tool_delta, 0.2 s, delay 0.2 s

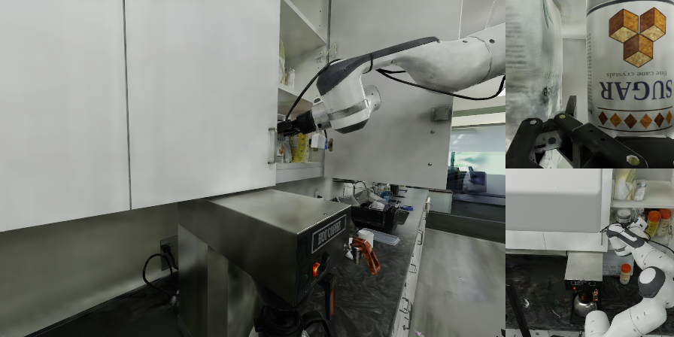R 77 -81 715, -80 27 53, -55 0 -83, 88. Camera 551, 0 7 100, 100 -1 0

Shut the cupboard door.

R508509432499500500500
